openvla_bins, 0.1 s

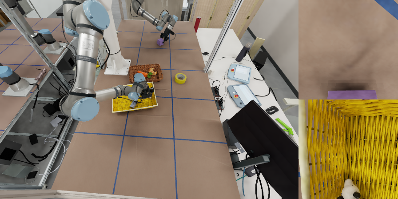R -11 -46 1193, 20 35 92, -95 30 9, 60. L 166 -776 1708, -49 72 49, 53 70 -48, 57. Camera 999, 0 -57 -82

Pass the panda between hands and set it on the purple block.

128 128 128 128 128 128 162 128 128 128 128 128 128 70
